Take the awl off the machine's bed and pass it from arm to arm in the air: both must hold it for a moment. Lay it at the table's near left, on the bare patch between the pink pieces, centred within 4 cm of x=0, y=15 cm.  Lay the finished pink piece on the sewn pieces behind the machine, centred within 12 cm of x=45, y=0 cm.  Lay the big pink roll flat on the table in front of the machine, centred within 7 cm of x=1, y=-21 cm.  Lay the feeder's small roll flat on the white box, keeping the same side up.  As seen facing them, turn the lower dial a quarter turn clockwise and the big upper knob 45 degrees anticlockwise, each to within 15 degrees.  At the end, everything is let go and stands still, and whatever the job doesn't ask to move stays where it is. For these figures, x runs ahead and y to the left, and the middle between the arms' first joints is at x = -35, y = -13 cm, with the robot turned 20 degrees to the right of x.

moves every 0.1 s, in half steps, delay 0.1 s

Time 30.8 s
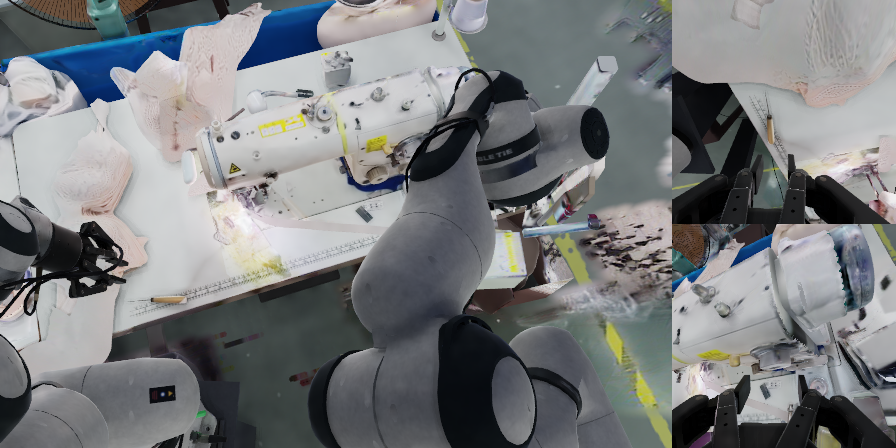C569 R549735379457582538590539519057e520636259 L406755324546589499501500600030e417613249

R496502502504488498500
R493502496
hold
hold
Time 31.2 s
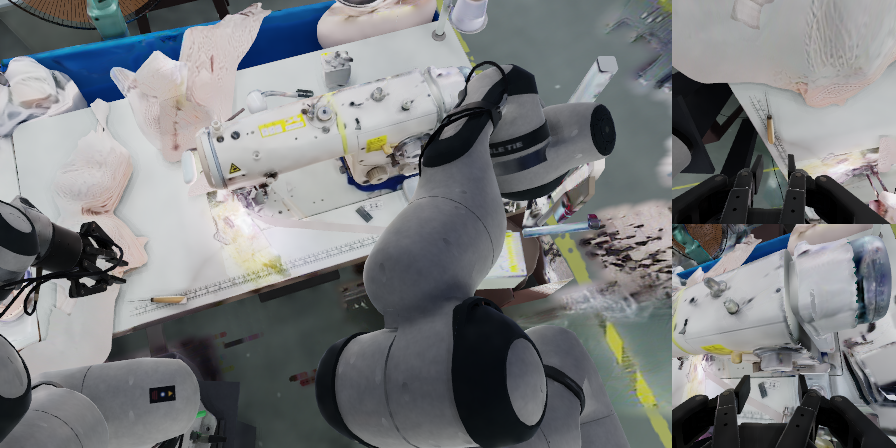C569 R549736380454580537588538528057e521635262 L406755324546589499501500600030e417613249

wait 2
R494508503
R490516507
R479534519
R473546526
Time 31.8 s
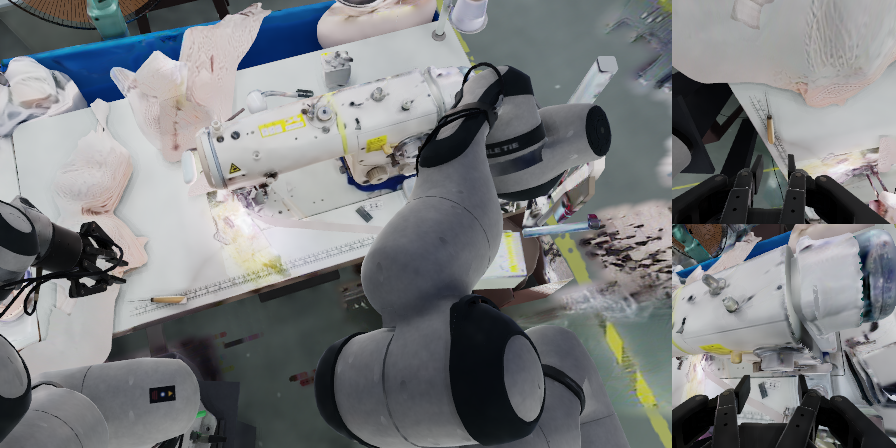C569 R547738381454581537588538528057e521635263 L406755324546589499501500600030e417613249

R474546525
R481538523
R488522516
R492516512
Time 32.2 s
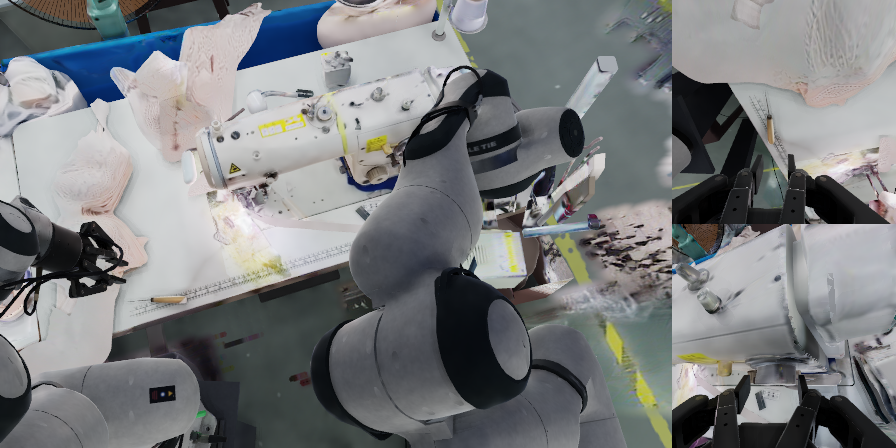C569 R543746385454581537588538528057e520637268 L406755324546589499501500600030e417613249

R497506506
R499502504
R502500504503500500460
R500502503503500500460
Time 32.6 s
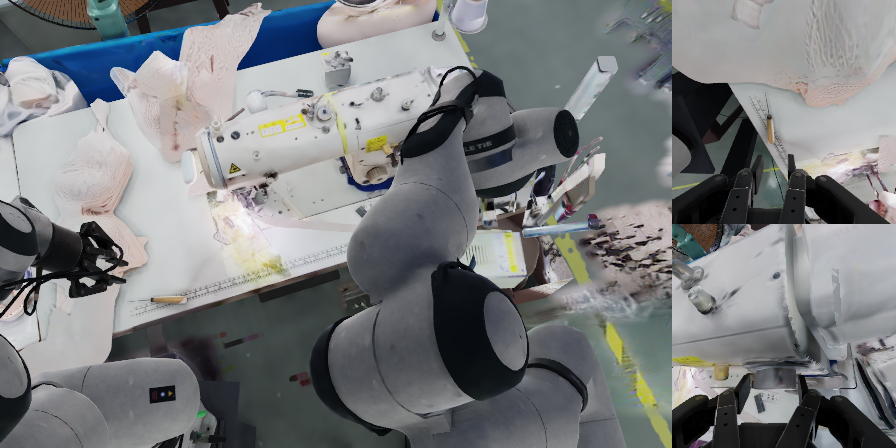C569 R542747385454580537588538528056e520638269 L406755324546589499501500600030e417613249

R500502503500500500460
R499502501500500500460
R499502501500500500460
R499502501500500500460
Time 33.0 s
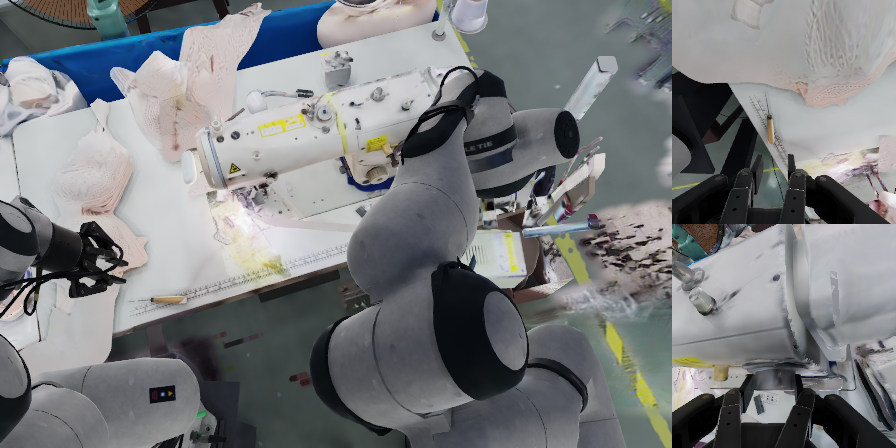C569 R542747386454580538588538529049e519638269 L406755324546589499501500600030e417613249

R499502501501500496490
R499502501504500490490
R499502501509500476490
R499502501512500467490
R501502501514500458490
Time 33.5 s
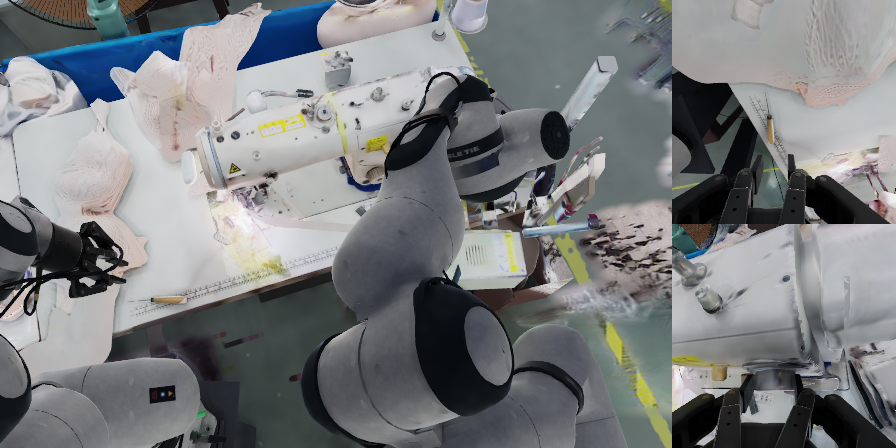C569 R542747386462583540592527530049e516641264 L406755324546589499501500600030e417613249

R501502501514500458490
R501502501514500458490
R501500501514500458490
R501500501514500458490
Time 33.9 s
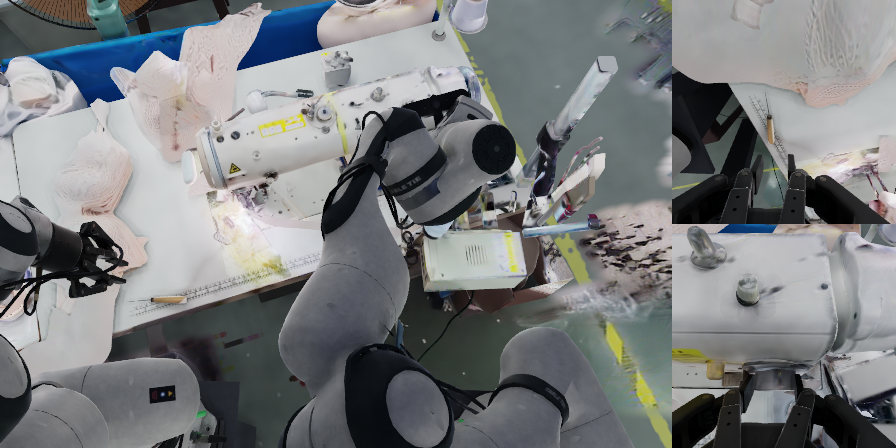C569 R542747386488586549595496531049e507654250 L406755324546589499501500600030e417613249

R503500503514500458490
R503500503511500461490
R503500503510500466490
R504498501506500479490
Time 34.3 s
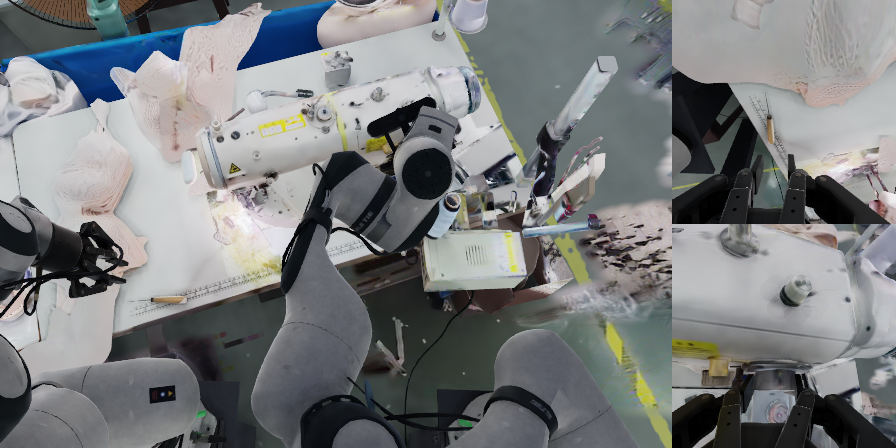C569 R542747386512581557589466529049e502668240 L406755324546589499501500600030e417613249

R504498501505500486490
R504498501
R504498501
R504498501
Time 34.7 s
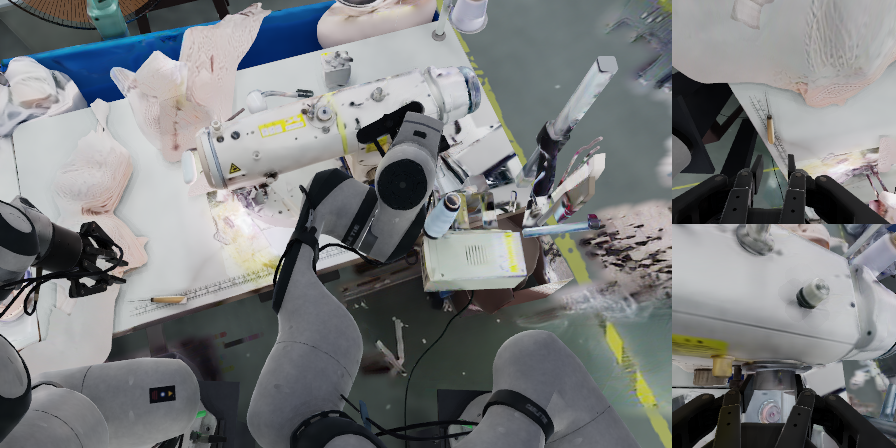C569 R542747386519578559586458528049e501674237 L406755324546589499501500600030e417613249

R504498501
R504498501
R504498501
R504498501
R504498501
R504498501500500500514
R504498501500500500509
R504498501500500500509
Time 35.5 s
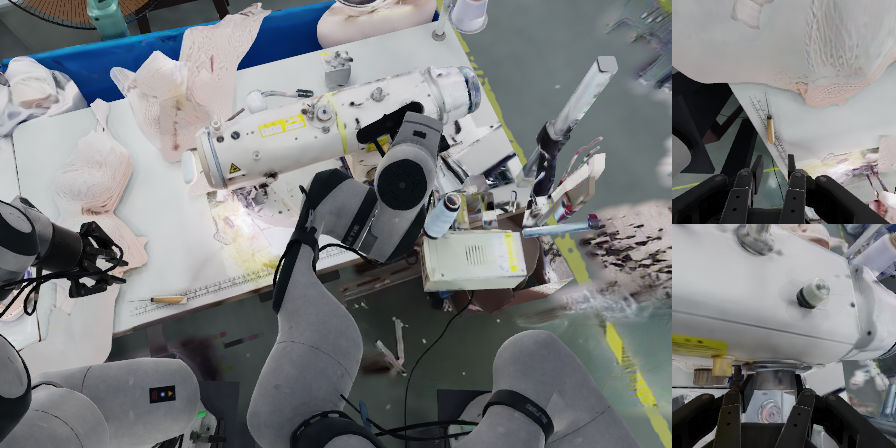C569 R542747386519578559586458528051e501674237 L406755324546589499501500600030e417613249

hold
R493492493
R491486489
R486468471
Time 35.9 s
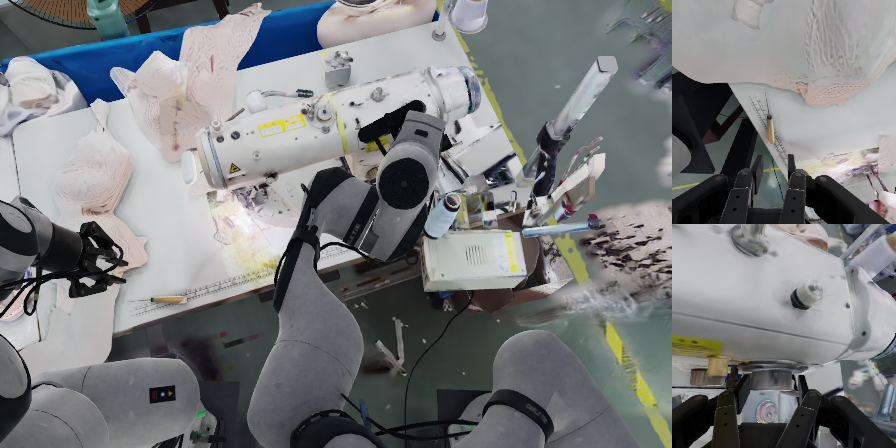C569 R543746386519578559586457528057e502674235 L406755324546589499501500600030e417613249

R483458457
R471462449507496493500
R466476449514494485500
R460494455523492475500
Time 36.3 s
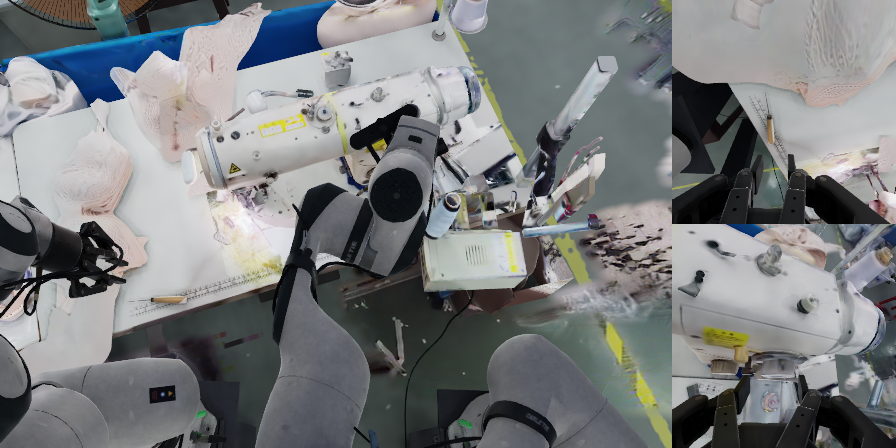C569 R538738378520576562584454529057e506674224 L406755324546589499501500600030e417613249

R460502458527488471500
R461512463530488471500
R466518466530488471500
R474524475527488471500e534552458
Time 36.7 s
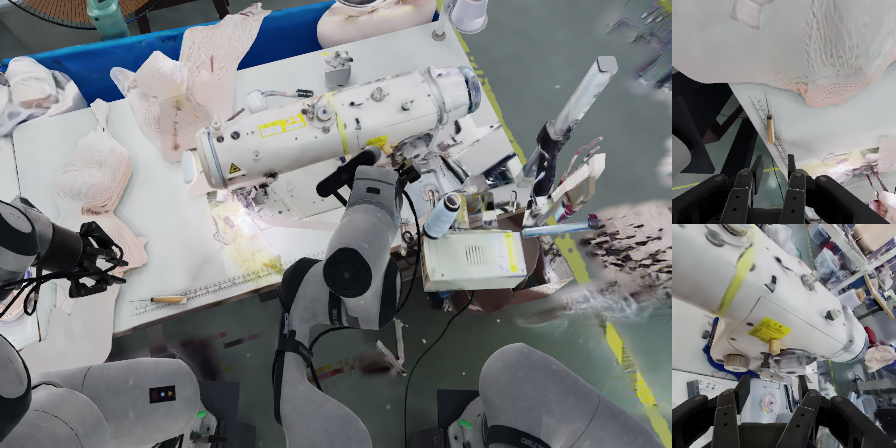C569 R530739370528557578569432525057e514690207 L406755324546589499501500600030e417613249

R480530481524488471500e526540472
R485532489519488474500
R490532493516490474500
R494534497516488471500e526572486
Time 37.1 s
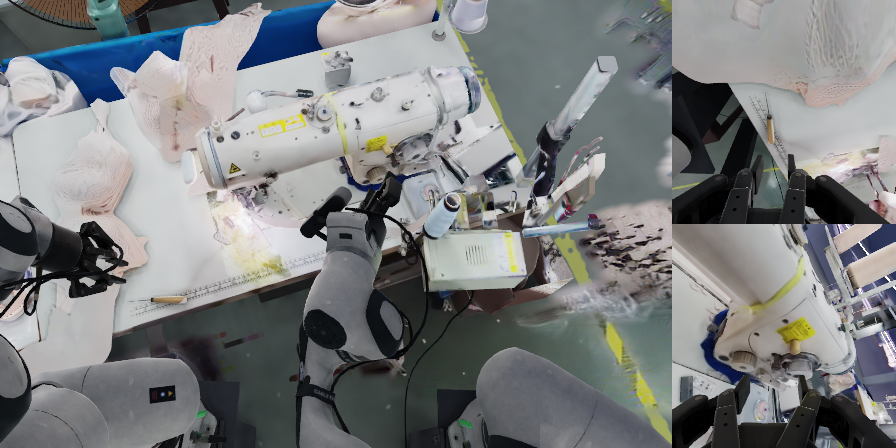C569 R526744367530537588551416519057e520702200 L406755324546589499501500600030e417613249

R493542496516488471500e529564489
R494544497515488473500
R497542503515490473500
R496544502517488473500e523544499
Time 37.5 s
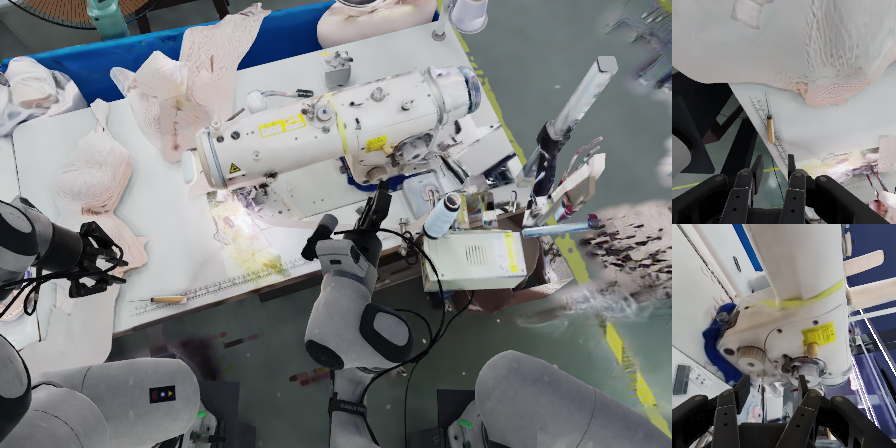C569 R525753367528521594529405513057e526715198 L406755324546589499501500600030e417613249

R496548499516488474500
R494538503516488474500
R499544501513488474500
R497538500511490477500
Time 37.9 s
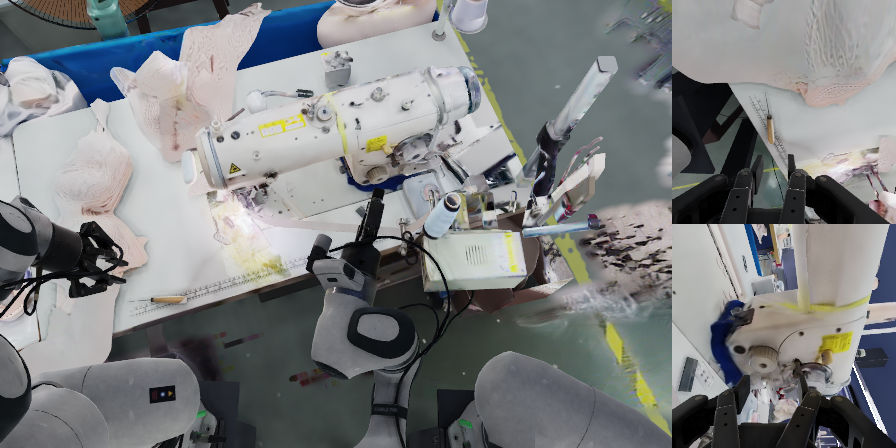C569 R524759367524508597513401505057e528721198 L406755324546589499501500600030e417613249

R500530500509490481500
R501518501505494488500
R500508500
hold
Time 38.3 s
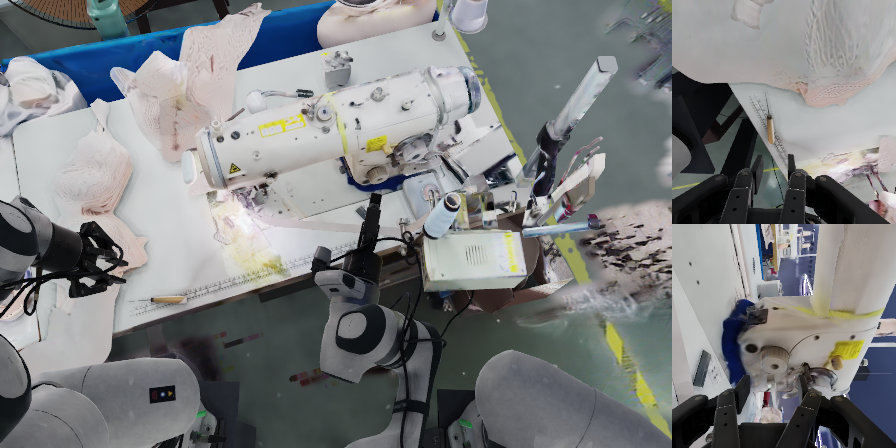C569 R524764368520502598503400501057e526720200 L406755324546589499501500600030e417613249

hold
hold
hold
hold
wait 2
